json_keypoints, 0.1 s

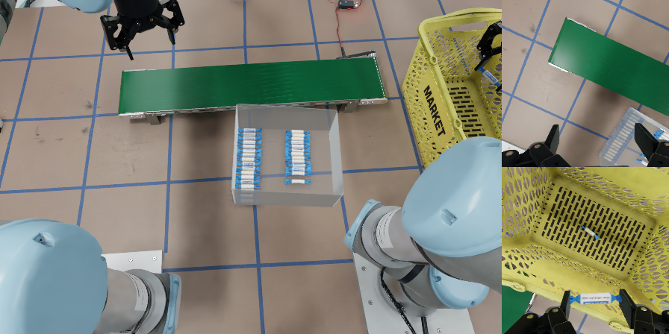R 397 -523 294, 0 1 -100, -91 -43 0, 61. L 477 199 342, -1 5 -100, 43 -90 -5, 89. Camera -38 20 897, 39 -2 -92, -6 -100 -1
{"right": {"points": [397.1, -524.0, 413.5, 433.8, -506.0, 293.6, 360.1, -540.6, 293.4]}, "left": {"points": [478.2, 193.8, 462.3, 499.8, 150.2, 339.8, 453.4, 248.7, 345.1]}}

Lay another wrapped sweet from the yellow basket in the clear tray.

{"right": {"points": [398.6, -517.4, 412.0, 416.9, -507.6, 292.0, 379.8, -525.7, 292.0]}}
